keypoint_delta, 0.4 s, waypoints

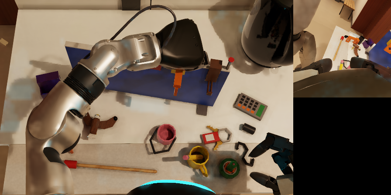R 217 684 163, -95 32 3, -12 -44 89, 29, tips -30 65 127, -27 101 122, -56 44 54. L 82 651 356, 4 97 26, 100 -5 3, 13, tips 6 77 128, 2 96 132, 43 41 59. Camera 871, 2 92 40, 100 -2 0

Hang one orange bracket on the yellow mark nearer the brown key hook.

R500500500499498505500502497t500500500i500499500 L501512500485500500512498501i500500500
